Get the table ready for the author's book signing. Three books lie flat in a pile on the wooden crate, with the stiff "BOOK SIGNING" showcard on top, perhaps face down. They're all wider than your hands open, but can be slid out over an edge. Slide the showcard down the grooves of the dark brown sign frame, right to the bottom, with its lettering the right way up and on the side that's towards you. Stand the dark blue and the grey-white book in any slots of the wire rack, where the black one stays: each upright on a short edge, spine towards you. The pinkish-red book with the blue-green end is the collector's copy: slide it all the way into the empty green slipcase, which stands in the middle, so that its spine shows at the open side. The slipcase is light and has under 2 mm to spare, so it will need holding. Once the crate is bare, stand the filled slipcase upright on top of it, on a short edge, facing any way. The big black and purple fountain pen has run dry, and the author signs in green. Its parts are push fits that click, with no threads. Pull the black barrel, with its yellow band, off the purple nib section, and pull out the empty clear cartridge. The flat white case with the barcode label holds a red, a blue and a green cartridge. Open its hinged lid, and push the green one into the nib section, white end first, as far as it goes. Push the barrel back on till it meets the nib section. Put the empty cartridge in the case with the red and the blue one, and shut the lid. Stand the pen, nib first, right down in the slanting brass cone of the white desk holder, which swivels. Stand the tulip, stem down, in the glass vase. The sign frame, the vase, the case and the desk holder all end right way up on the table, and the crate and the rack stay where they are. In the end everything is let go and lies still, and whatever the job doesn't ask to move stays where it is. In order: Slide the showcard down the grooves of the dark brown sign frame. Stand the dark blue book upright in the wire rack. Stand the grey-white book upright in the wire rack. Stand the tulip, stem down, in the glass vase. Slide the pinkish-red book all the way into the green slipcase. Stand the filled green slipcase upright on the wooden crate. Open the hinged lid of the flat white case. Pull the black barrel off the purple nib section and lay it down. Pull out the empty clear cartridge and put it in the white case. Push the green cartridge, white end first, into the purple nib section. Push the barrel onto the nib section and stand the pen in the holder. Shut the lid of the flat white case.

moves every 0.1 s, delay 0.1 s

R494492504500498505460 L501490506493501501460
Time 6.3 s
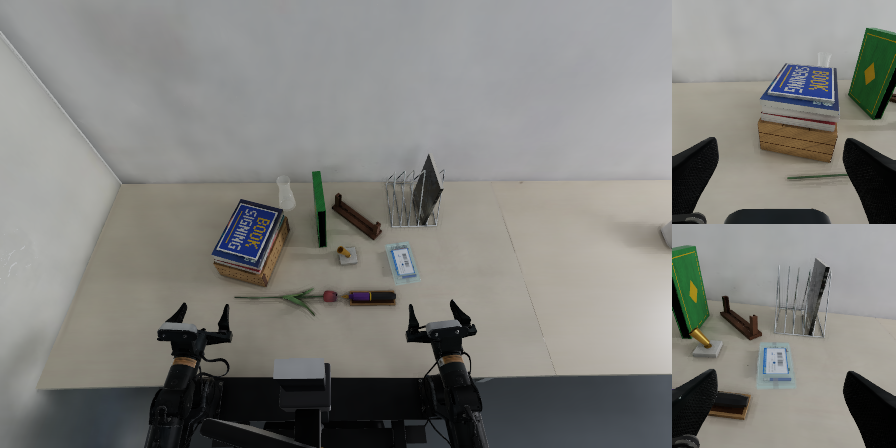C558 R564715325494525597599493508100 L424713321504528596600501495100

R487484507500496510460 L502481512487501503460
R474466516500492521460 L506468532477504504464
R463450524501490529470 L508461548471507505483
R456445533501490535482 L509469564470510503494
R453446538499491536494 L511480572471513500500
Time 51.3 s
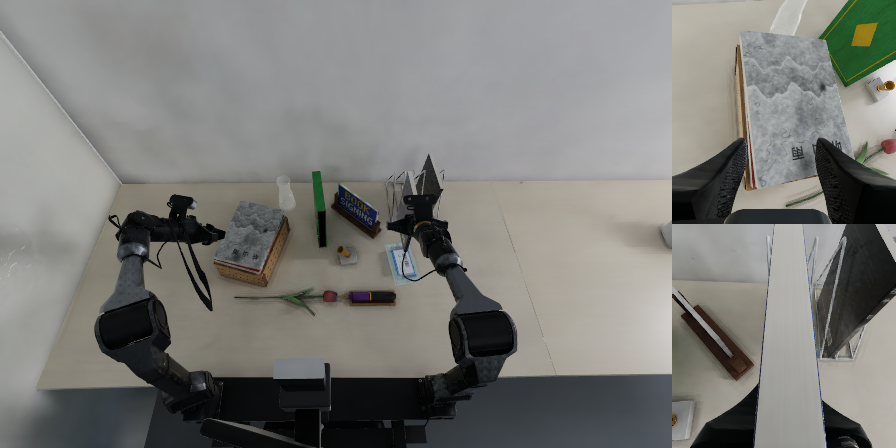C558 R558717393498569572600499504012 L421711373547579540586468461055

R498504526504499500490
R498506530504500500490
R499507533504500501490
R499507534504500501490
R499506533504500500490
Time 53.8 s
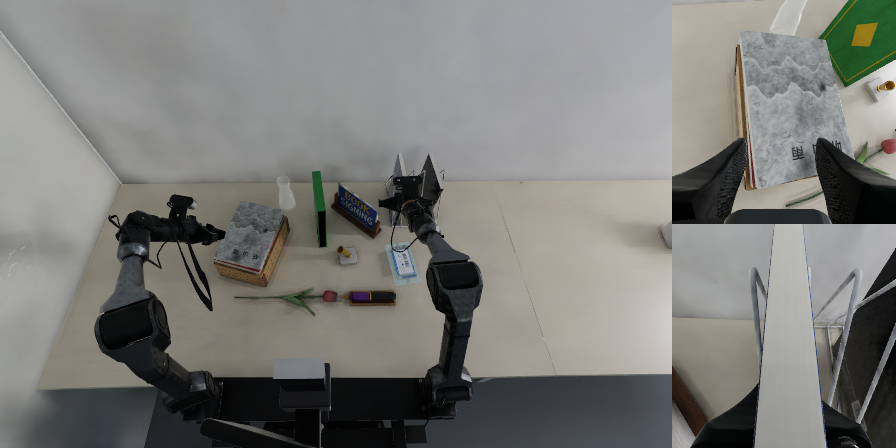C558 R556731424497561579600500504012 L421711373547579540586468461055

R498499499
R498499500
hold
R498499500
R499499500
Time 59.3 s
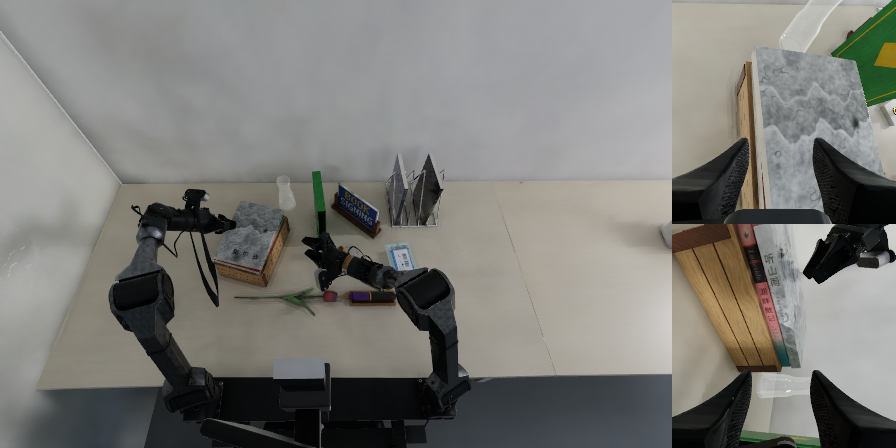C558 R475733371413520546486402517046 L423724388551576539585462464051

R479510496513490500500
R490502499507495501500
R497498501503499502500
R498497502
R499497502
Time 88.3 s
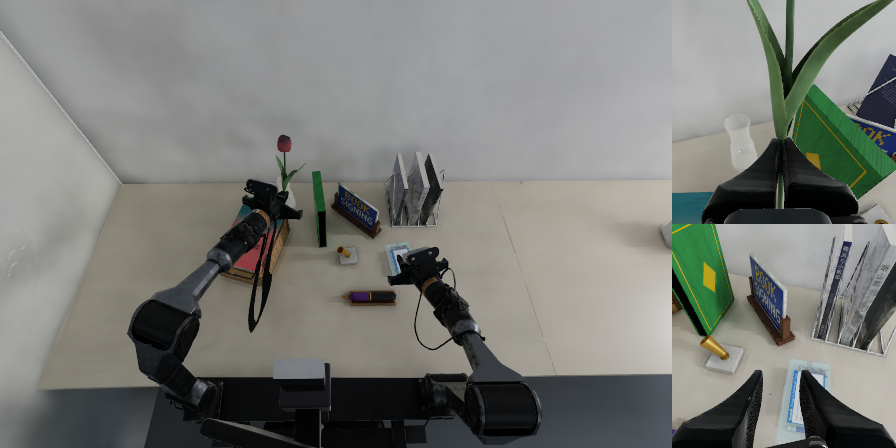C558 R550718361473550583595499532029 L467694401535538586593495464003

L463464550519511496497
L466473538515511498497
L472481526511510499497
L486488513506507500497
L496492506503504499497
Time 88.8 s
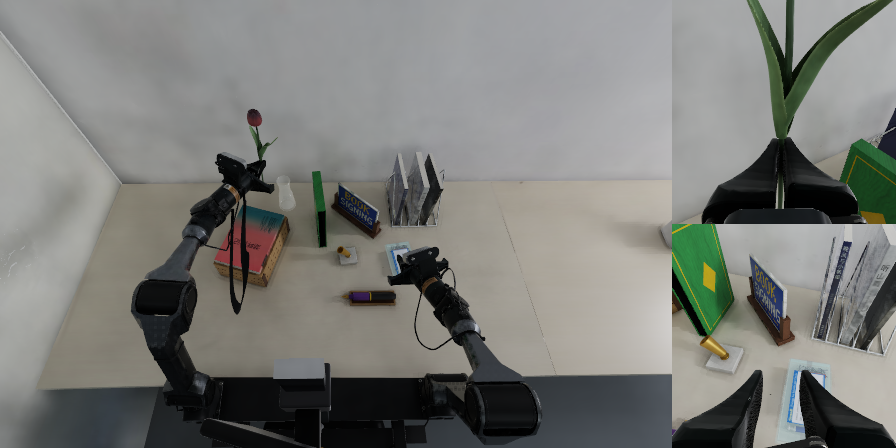C558 R550718361473550583595499532029 L452686417546521586588500453003

L502493502502502499497
L502493502
L501493502
L501494502
L501495501
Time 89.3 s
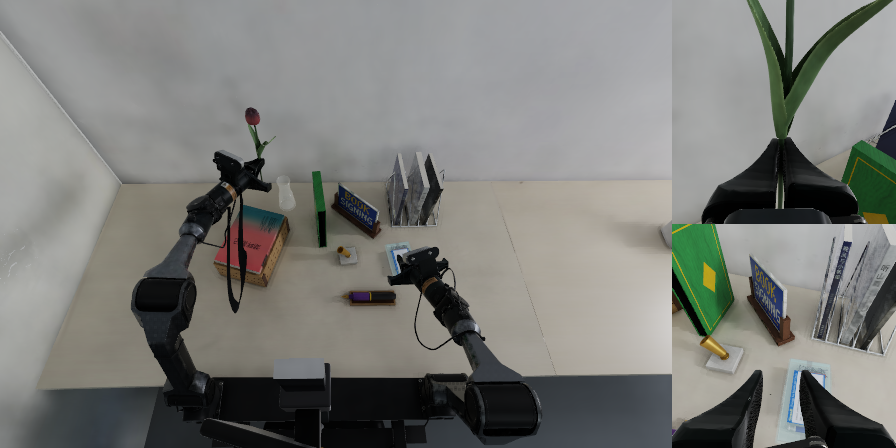C558 R550718361473550583595499532029 L452686417548520586587500451003

L501497501
L500498501
hold
hold
hold
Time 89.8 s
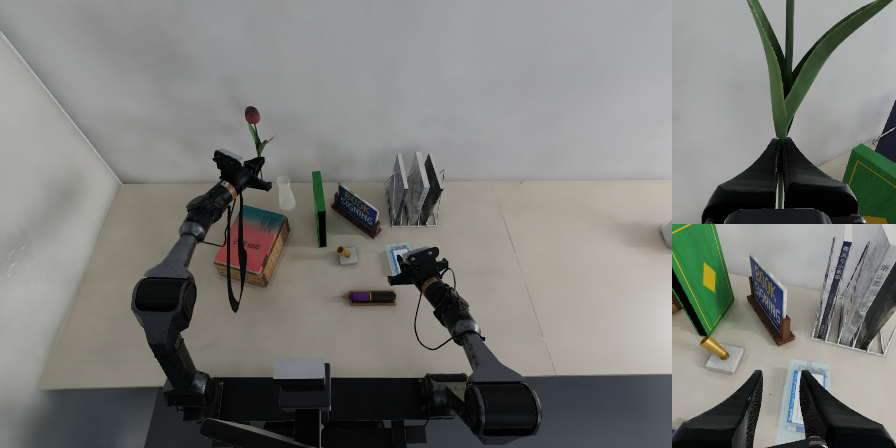C558 R550718361473550583595499532029 L453685417548519586587500451003

L503500503
L507500506
L512500514499498500497
L518500521499497500497
L520501526498495500497
L520503528498494501497
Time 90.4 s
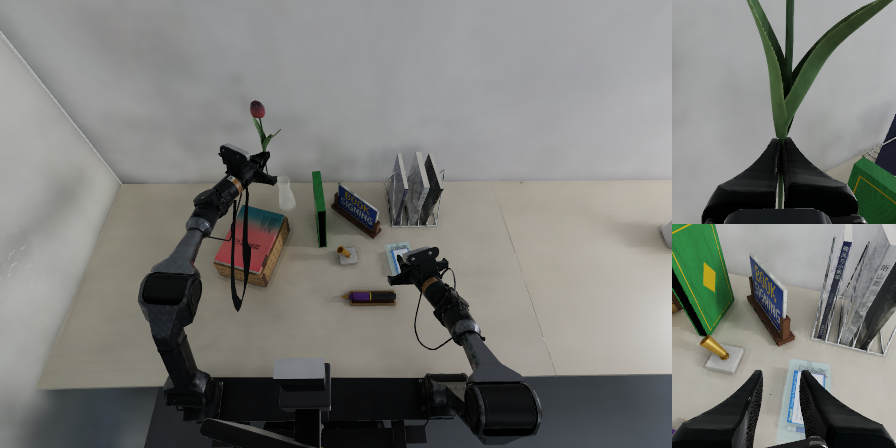C558 R550718361473550583595499532029 L458684424547518586588499452003

L518504527498494501497
L516505526498494501497
L510507518498496501497
L505509512498497501497
L501513506499497501497
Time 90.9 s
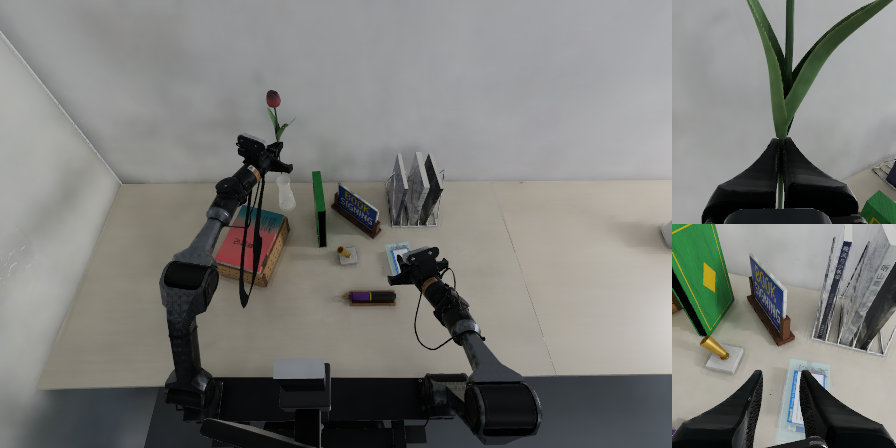C558 R550718361473550583595499532029 L465686433544520588590498456003

L499516504499497501497
L499520502
L498524501
L496528502
L496530502
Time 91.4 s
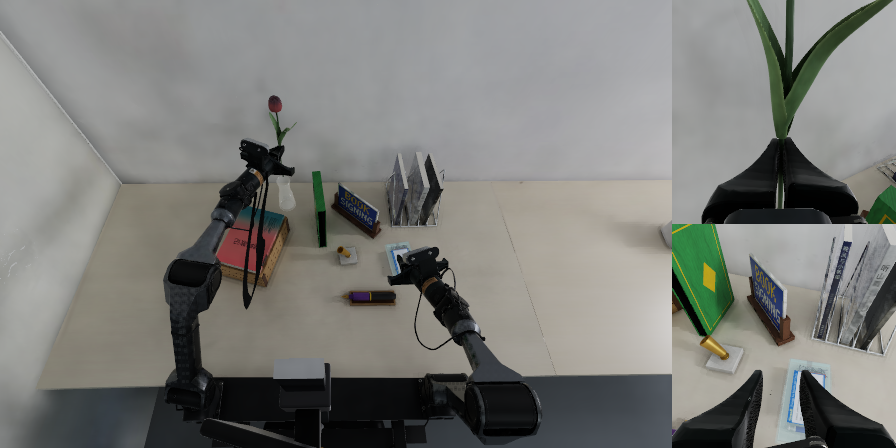C558 R550718361473550583595499532029 L464693434541520589591498458003

L496535502498500498497
L495540502497500496497
L495543502497500494497
L493545503496500494497
L492541503497500494497
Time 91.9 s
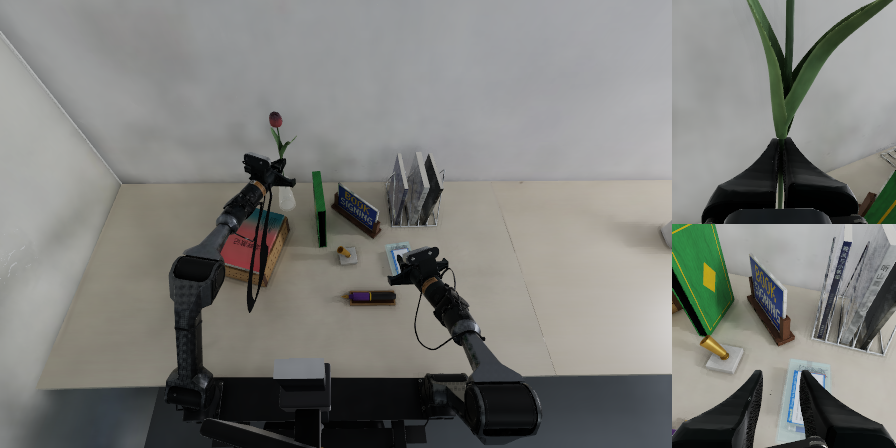C558 R550718361473550583595499532029 L464707434543521588590493458003

L493535503498500495497
L495526501499500496497
L496519500
L497512500
L498508500
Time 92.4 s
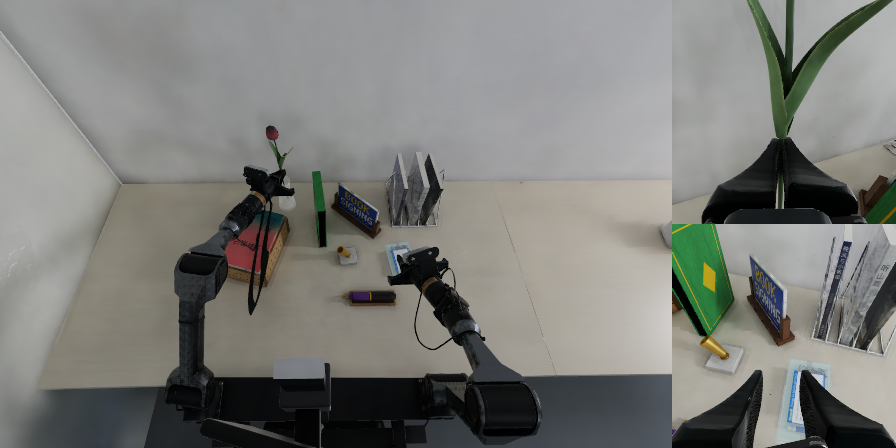C558 R550718361473550583595499532029 L462720435544521587590486458003

L498505499499500500533
L498502499499500500533
L498501499499500500524
L498501499500500500505
L498501499
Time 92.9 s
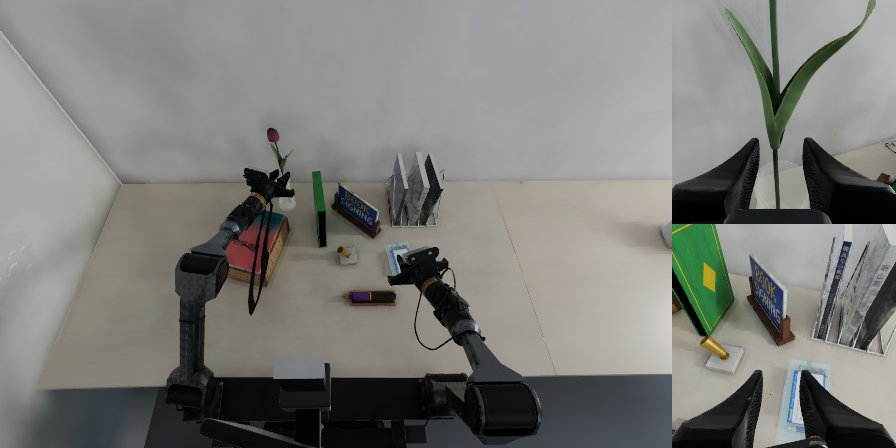C558 R550718361473550583595499532029 L462720435544521587590486458035

L498501499
hold
L498499496
L497498493
L494494487
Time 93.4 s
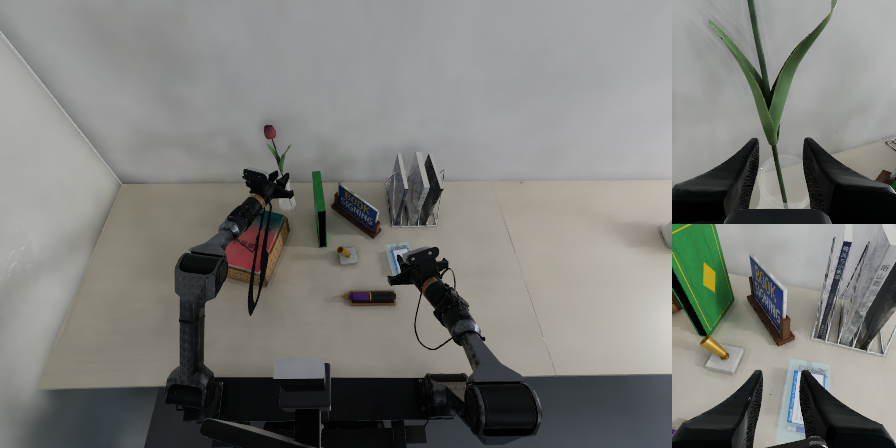C558 R550718361473550583595499532029 L461723434544522587590485459035

L492488484
L492486486
L493486488
L494488490
L495489490
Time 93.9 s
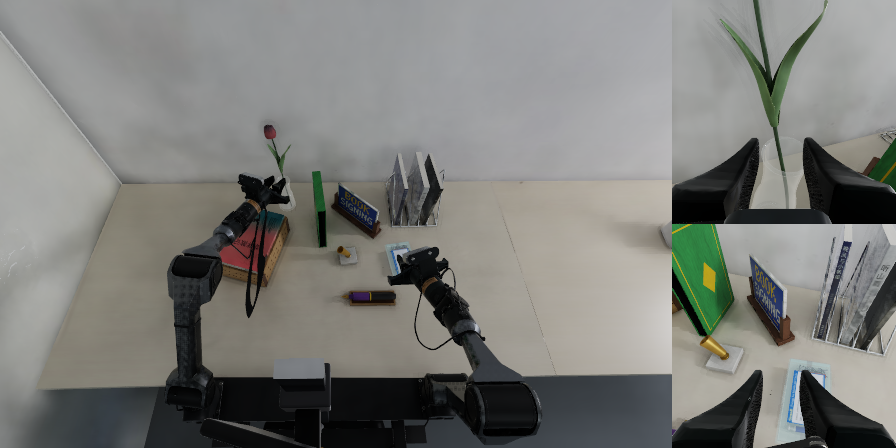C558 R550718361473550583595499532029 L458721428544522587590485458035

L495490491
L496490493
L496490493
L495490493
L496490494
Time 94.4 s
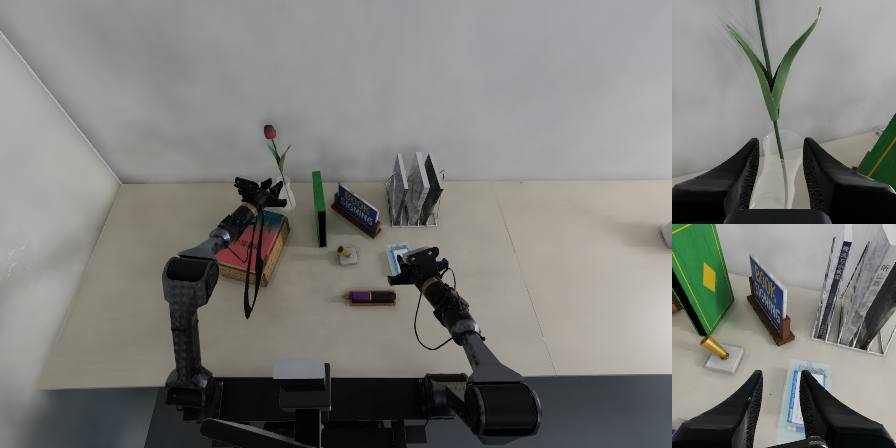C558 R550718361473550583595499532029 L457720425544522587590485458035

L497491497
L499492499
L500493499
L500493500
L500493500
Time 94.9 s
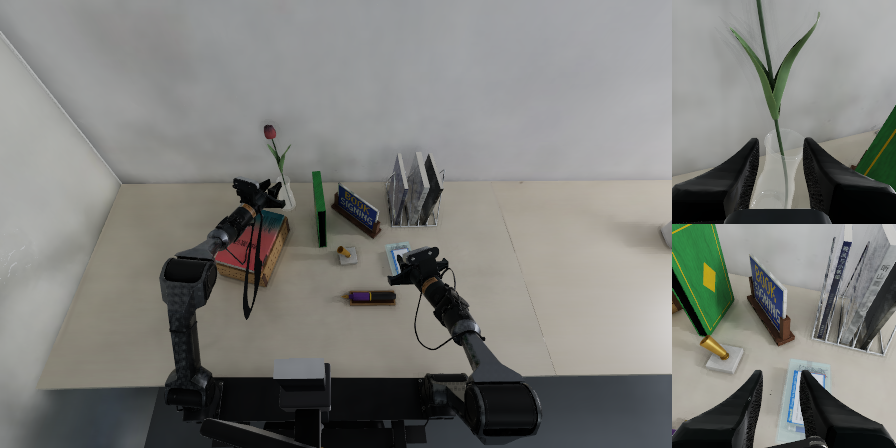C558 R550718361473550583595499532029 L456719424544522587590485458035

L500494500
L500496500
L500498500
hold
hold
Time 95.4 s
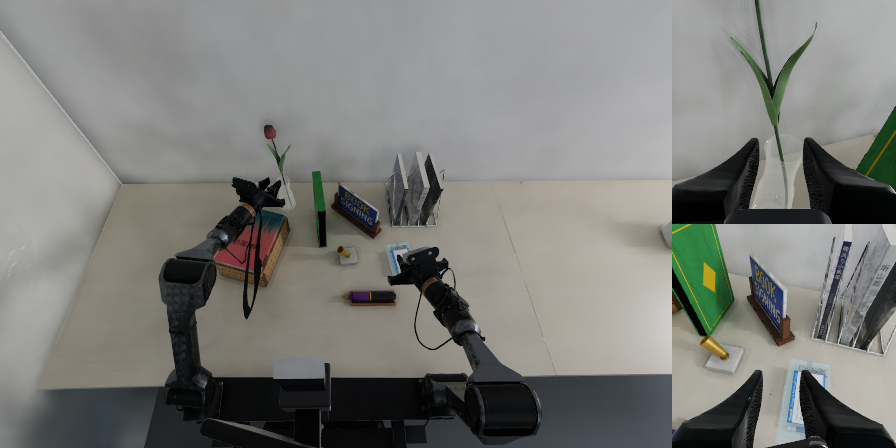C558 R550718361473550583595499532029 L456717424544521587590485458035

hold
R488502503502493497518 L493499500498495503515
R477503507504487494518 L487498500496490506515
R455505513510475488509 L478501491487484512508
R438507518516466484500 L473507481480479515500
R429508519523463481500 L476516467472484515500
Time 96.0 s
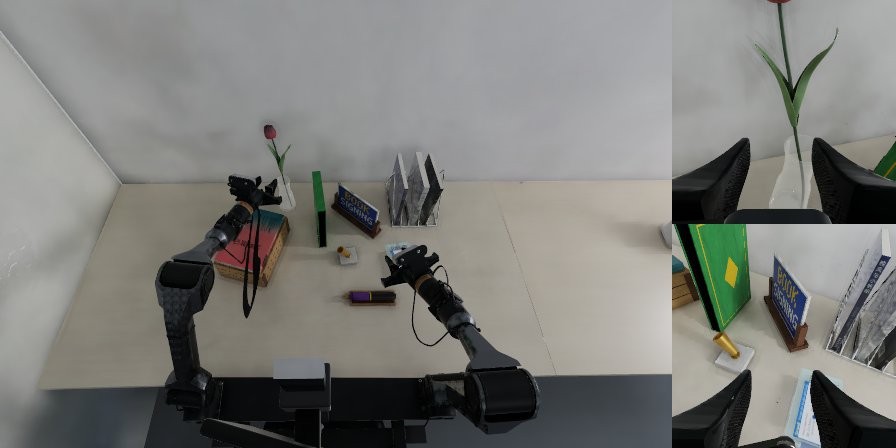C558 R538720364460547578584485552047 L449715422527532591596492474049

R427508519527463480500 L480524457467489513500
R431510518532468478500 L475526463471492509500
R455506512524480485500 L477522471477497506500
R479502506514491493500 L486515481484503502500
R474505508516490491500 L476516476480505499500
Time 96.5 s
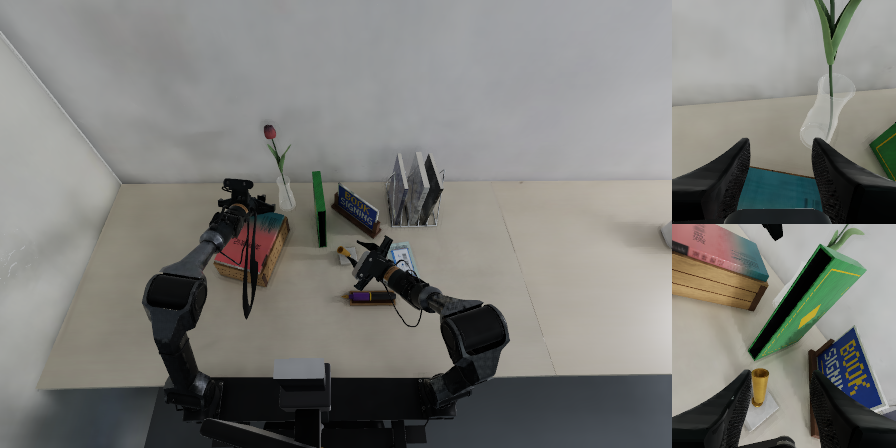C558 R514724368439535571550447569047 L441722409513563577599497486049

R458512511525484484500 L470512466477512495500
R445517512535480478500 L465509457474517491500
R440517513538477477500 L467513454477522486500
R437515515538476478500 L471519454480524483500
R435515513538474480500 L478519462486521484500
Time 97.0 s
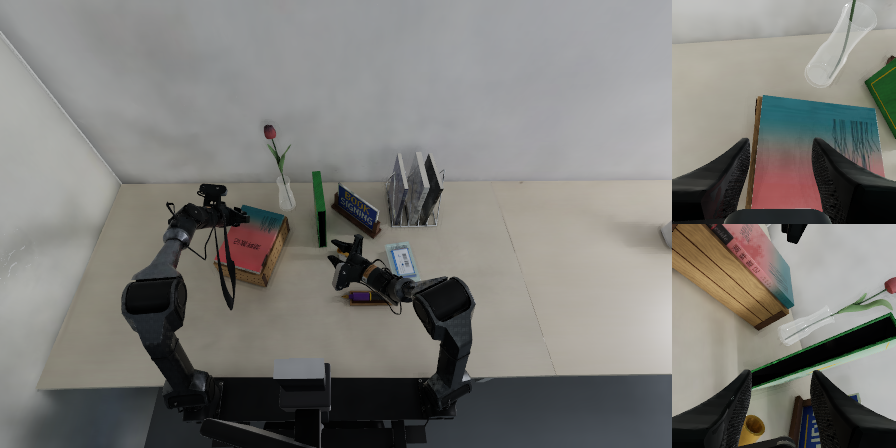C558 R494732373428525565513413548047 L426725394535579551593477472049

R433518508537473481500 L485518469490518486500
R444518501531477485500 L494513481494512490500
R457516497524481489500 L502508490496507494500
R476509496514489495500 L506504495497504496500
R489504496507494498500 L505504497498503497500
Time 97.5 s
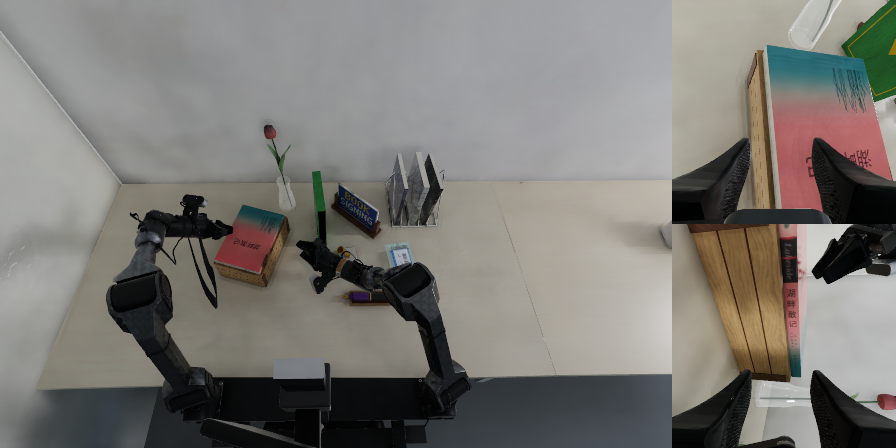C558 R474739375415518550486402511047 L420728387549577541586466462049

R496501496502498500500 L505504497498503498500
R498500498 L505504497497503498500
R499500498 L504504497497502498500
L502503498
L501502499
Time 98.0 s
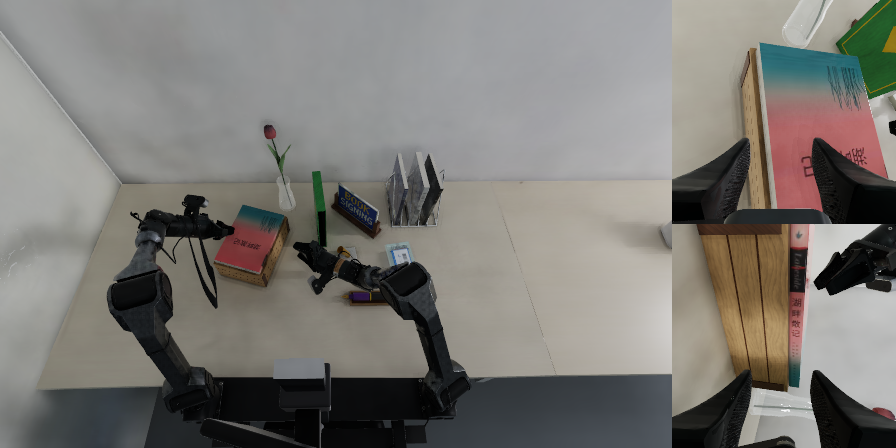C558 R472739374414517548485401507047 L422729386552576539584463460049

hold
hold
hold
hold
L501502499
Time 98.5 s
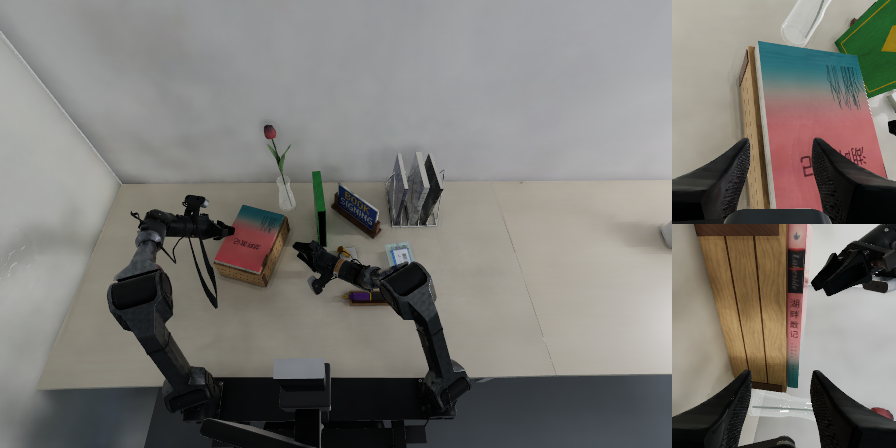C558 R472739374414516548485401507047 L422729386552576539584463460049

L503504499
L505508498
L507513497
L506514498
L505513500
L503509502
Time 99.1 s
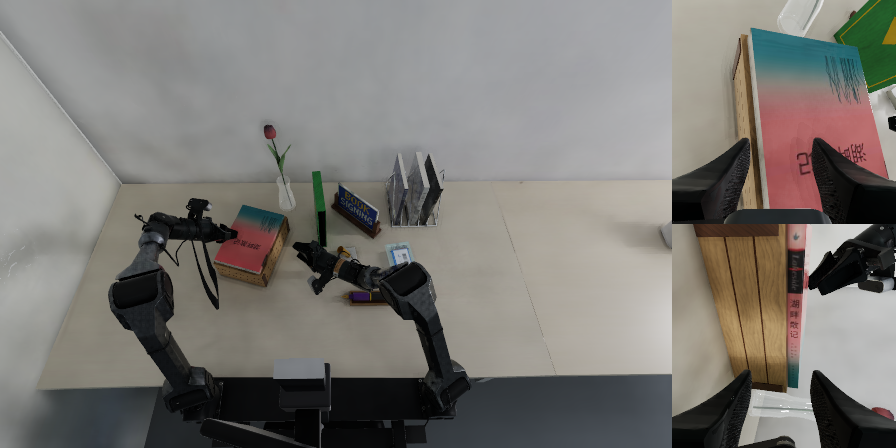C558 R472739374414516548485401507047 L424732385553577537583462461049

L502507502
L501504502
L501503501
L503503500
L505503500
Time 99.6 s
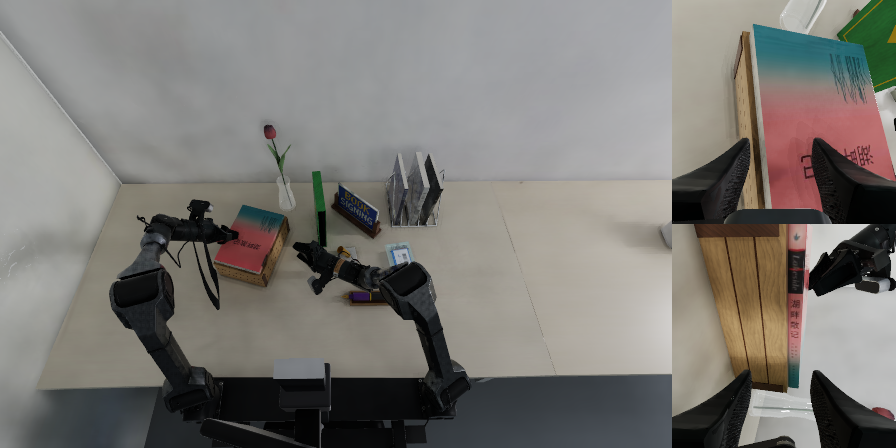C558 R472739374414516548485401507047 L424733385552577537584462461049

L510502498
L513501497
L517500496
L519497497
L522496495
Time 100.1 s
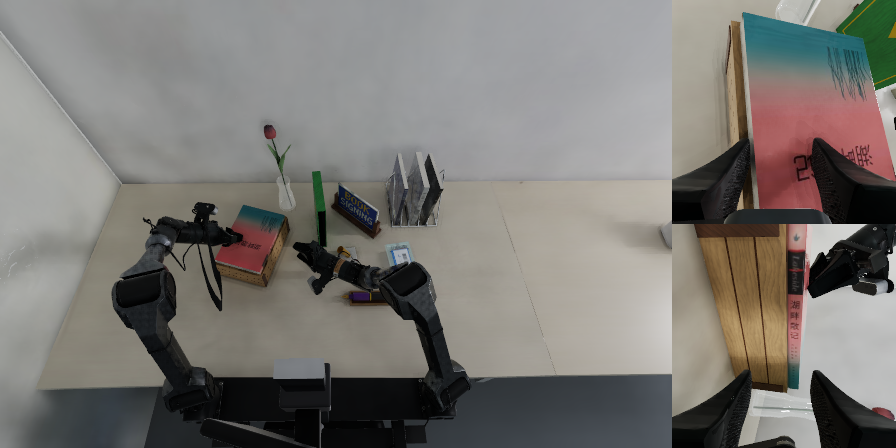C558 R472739374414516548485401507047 L427735384551577537584463462049

L525496494
L526496493
L524496493
L519496495
L516496496
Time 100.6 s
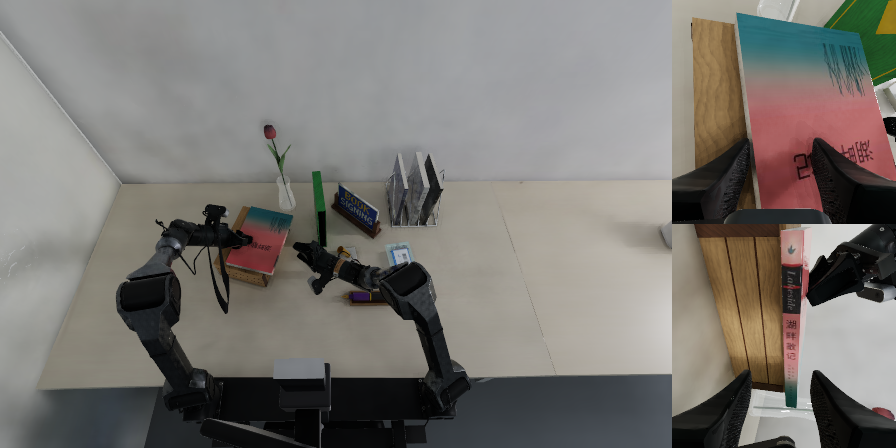C558 R472739374414516548485401507047 L435735382551577537584463460050

L514496496
L514496496
L514496496
L512497496
L512497496
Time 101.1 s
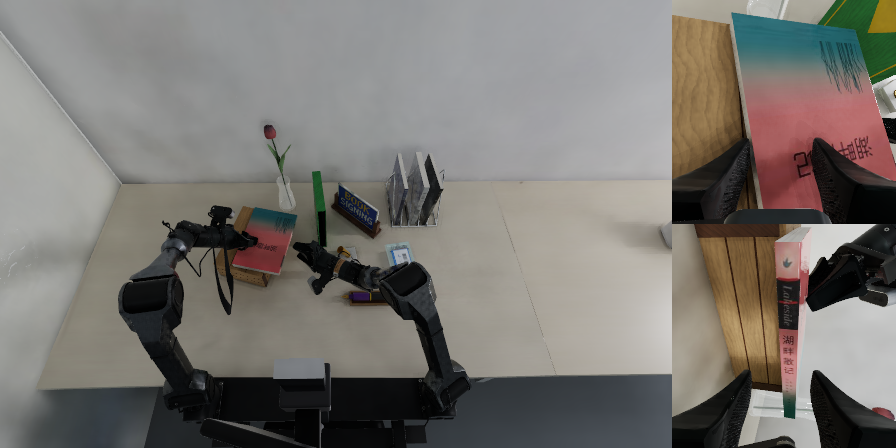C558 R472739374414516548485401507047 L439735381551577537584464461050

L512497496
L511497497
L508496497
L506496498
L505496498
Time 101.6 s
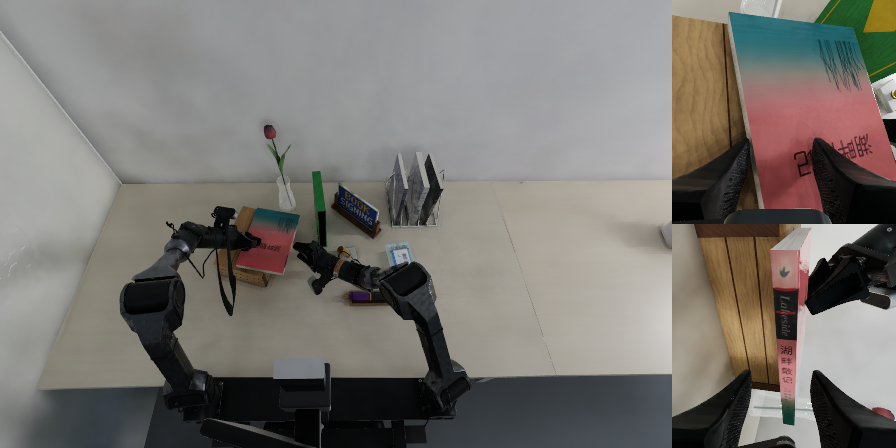C558 R472739374414516548485401507047 L441735381551577538584464461050

L505496498
L505496498
L504497499
L502498500
hold
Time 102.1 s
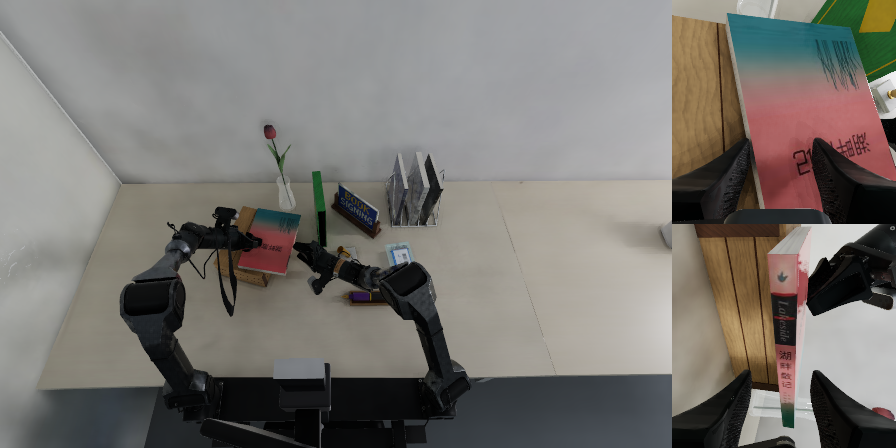C558 R472739374414516548485401507047 L442735380551577538584463461050

hold
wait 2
R497500502501500502500 L497495501
R494499504502500503500 L495491501
R487498508503501506500 L495481503501499501500
R482494512505501507500 L494473504
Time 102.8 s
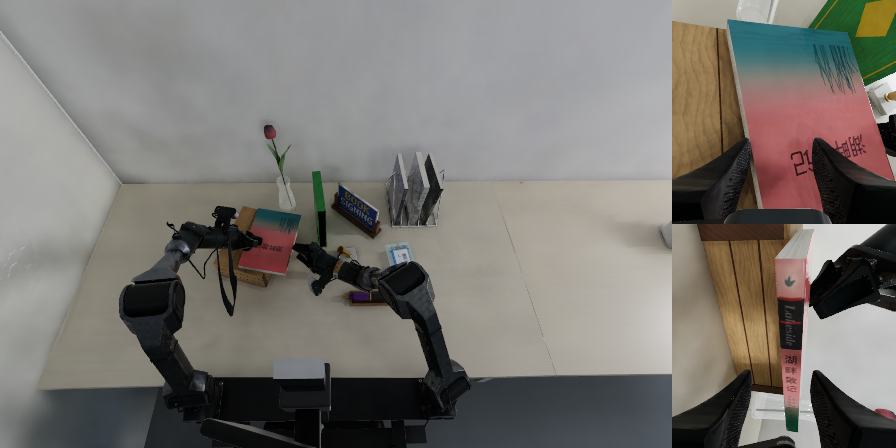C558 R471741374413515547487401507047 L442732380552576539584463461050

R480492515506501508500 L506462507502496504506
R480492515506501508500 L519455510503493507506
R480492515506501507500 L535455513503493508500
R481492515506501507500 L542458517503494509500
R484493513505501506500 L545462520502493509500
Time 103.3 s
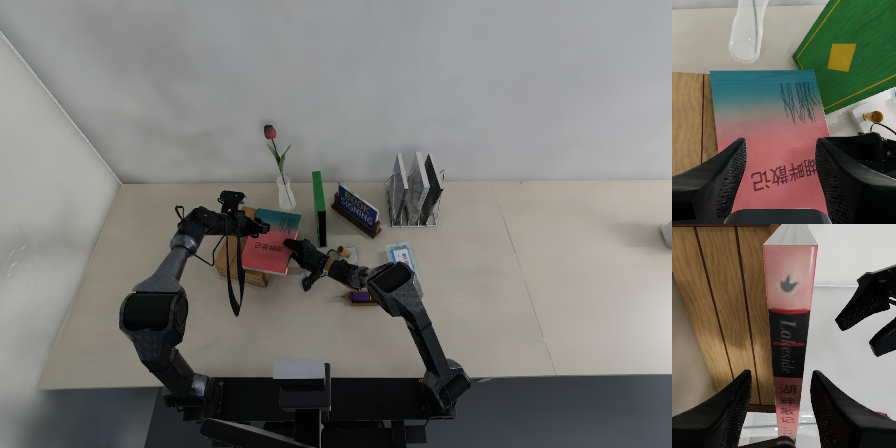C558 R462740379413504548497400502047 L454715384545579543588470464055

R488493510504501505500 L548465522502492510500
R493494507503501503500 L548466520503489509500
R496494505502501502500 L547469518504486508500
R498494504502501501460 L543473518506483507500
R499494503502501501460 L540477520508480506500
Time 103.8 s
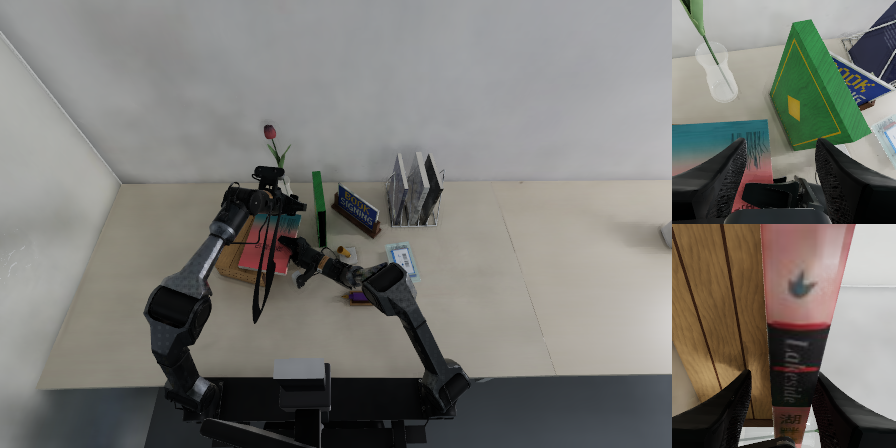C558 R459740381413500549500400500033 L477698392531579553595481474055

R499492503502501501467 L536496523509478509500
R499492503501501500484 L532512526509476512500
R499485503501500501484 L523519523509478512500
R500479503501500501484 L514517519508482510500
R500472503 L502509513506488506500
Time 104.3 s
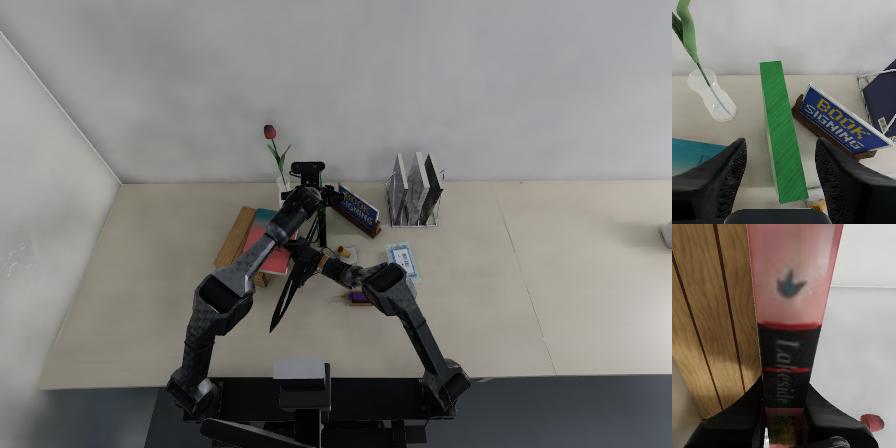C558 R459739381413499549501400499017 L493699398508575566600494496055

R499467502 L496502510504493504500
R499466501502500503490 L493500508503496503500
R499466501503500504490 L493500508502498502500
R498468501504500505490 L492502508502498502500
R498469501504500505490 L492502507501498502500
